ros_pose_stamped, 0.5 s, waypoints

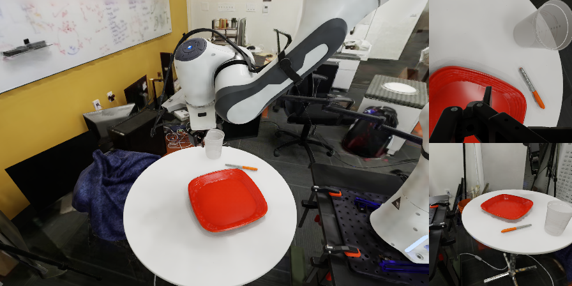R 598 -117 198, -3 -43 -90, -52 -76 38, 87. Camera 461 462 601, 17 -79 -58, -98 -22 1
pose: {position: {x: 0.5976, y: -0.1173, z: 0.1981}, orientation: {x: 0.938, y: -0.267, z: 0.046, w: 0.216}}
gripper: {position: 0.0871}

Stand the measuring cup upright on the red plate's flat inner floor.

pose: {position: {x: 0.6571, y: -0.2339, z: 0.1535}, orientation: {x: 0.850, y: -0.520, z: -0.013, w: 0.085}}
gripper: {position: 0.0872}
